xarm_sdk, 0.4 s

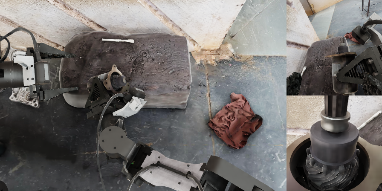R 312 60 206, 97 23 -2, 12 -59 -80, 55. L 304 125 295, 18 -95 -27, -94 -9 -32, 73. Camera 29 -18 871, 36 -3 -93, 0 -100 3
right.set_servo_cartesian([312.0, 60.4, 205.6, -91.8, -37.0, -75.7])
right.set_gripper_position(496)
left.set_servo_cartesian([303.6, 125.1, 295.4, -129.6, -65.3, -132.1])
left.set_gripper_position(663)

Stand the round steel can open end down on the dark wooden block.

right.set_servo_cartesian([314.2, 54.3, 257.9, -83.2, -27.3, -82.5])
right.set_gripper_position(123)
left.set_servo_cartesian([301.8, 121.8, 301.5, -124.3, -68.2, -137.5])
left.set_gripper_position(650)
